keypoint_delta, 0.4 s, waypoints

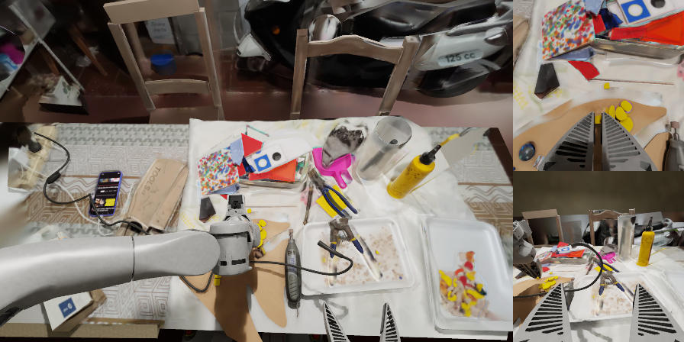R 186 645 25, 1 35 94, 100 3 -2, 119. L -70 766 239, -2 93 37, 100 0 5, 11. Camera 813, -3 87 49, 100 4 0

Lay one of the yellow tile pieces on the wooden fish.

L487508490491500500512501501
